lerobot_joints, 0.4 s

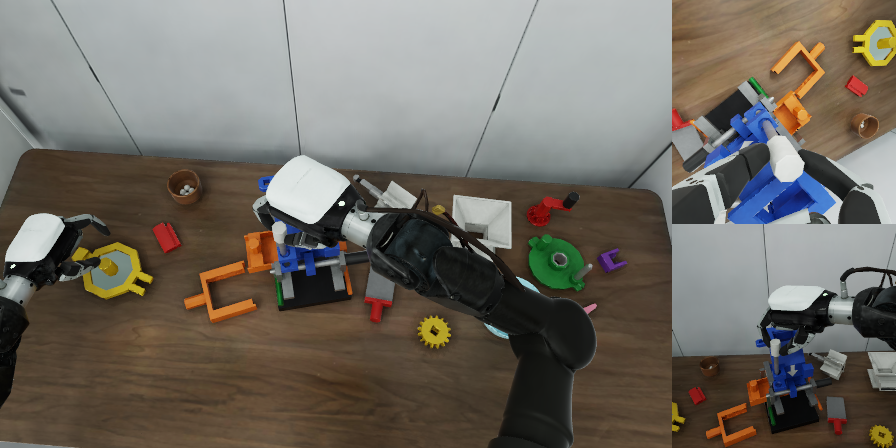R joints -71 -32 42 -16 -18 16 44, 428 53 294, 7 27 -96, 36 89 28, 19, tips -2 136 179, -6 172 175, -16 123 108, -30 128 112, -51 130 118. L joints -8 49 7 1 21 -3 -22, 458 397 111, 21 -51 -84, 92 -19 35, 40, tips 49 131 169, 45 189 164, 39 129 100, 54 131 101, 76 130 103. Camera 102 -56 1005, 44 4 -90, 8 -100 0
{"right_j1.pos": -71.1, "right_j2.pos": -31.7, "right_j3.pos": 42.4, "right_j4.pos": -16.1, "right_j5.pos": -18.5, "right_j6.pos": 16.3, "right_j7.pos": 44.2, "right_grip.pos": 20, "right_thumb_x.pos": -1.7, "right_thumb_y.pos": 135.7, "right_thumb_z.pos": 179.4, "right_index_x.pos": -5.8, "right_index_y.pos": 172.3, "right_index_z.pos": 175.3, "right_middle_x.pos": -16.2, "right_middle_y.pos": 122.8, "right_middle_z.pos": 108.4, "right_ring_x.pos": -29.8, "right_ring_y.pos": 128.3, "right_ring_z.pos": 112.1, "right_little_x.pos": -51.0, "right_little_y.pos": 129.9, "right_little_z.pos": 118.1, "left_j1.pos": -7.9, "left_j2.pos": 48.9, "left_j3.pos": 6.7, "left_j4.pos": 0.5, "left_j5.pos": 21.4, "left_j6.pos": -3.1, "left_j7.pos": -22.3, "left_grip.pos": 41, "left_thumb_x.pos": 48.9, "left_thumb_y.pos": 130.5, "left_thumb_z.pos": 169.1, "left_index_x.pos": 45.4, "left_index_y.pos": 189.3, "left_index_z.pos": 164.3, "left_middle_x.pos": 39.4, "left_middle_y.pos": 128.6, "left_middle_z.pos": 100.3, "left_ring_x.pos": 54.3, "left_ring_y.pos": 130.8, "left_ring_z.pos": 101.3, "left_little_x.pos": 76.0, "left_little_y.pos": 130.2, "left_little_z.pos": 103.0}

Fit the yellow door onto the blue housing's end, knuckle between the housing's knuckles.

{"right_j1.pos": -71.1, "right_j2.pos": -31.7, "right_j3.pos": 42.4, "right_j4.pos": -16.1, "right_j5.pos": -18.5, "right_j6.pos": 16.3, "right_j7.pos": 44.2, "right_grip.pos": 0, "right_thumb_x.pos": -1.8, "right_thumb_y.pos": 135.6, "right_thumb_z.pos": 179.4, "right_index_x.pos": -5.8, "right_index_y.pos": 172.2, "right_index_z.pos": 175.3, "right_middle_x.pos": -16.2, "right_middle_y.pos": 122.9, "right_middle_z.pos": 108.4, "right_ring_x.pos": -29.8, "right_ring_y.pos": 128.3, "right_ring_z.pos": 112.1, "right_little_x.pos": -51.0, "right_little_y.pos": 129.9, "right_little_z.pos": 118.1, "left_j1.pos": -13.9, "left_j2.pos": 52.1, "left_j3.pos": 3.4, "left_j4.pos": 11.8, "left_j5.pos": 15.7, "left_j6.pos": -4.2, "left_j7.pos": -31.2, "left_grip.pos": 38, "left_thumb_x.pos": 48.9, "left_thumb_y.pos": 130.5, "left_thumb_z.pos": 169.2, "left_index_x.pos": 45.4, "left_index_y.pos": 189.3, "left_index_z.pos": 164.3, "left_middle_x.pos": 39.4, "left_middle_y.pos": 128.6, "left_middle_z.pos": 100.3, "left_ring_x.pos": 54.3, "left_ring_y.pos": 130.8, "left_ring_z.pos": 101.3, "left_little_x.pos": 76.0, "left_little_y.pos": 130.2, "left_little_z.pos": 103.0}
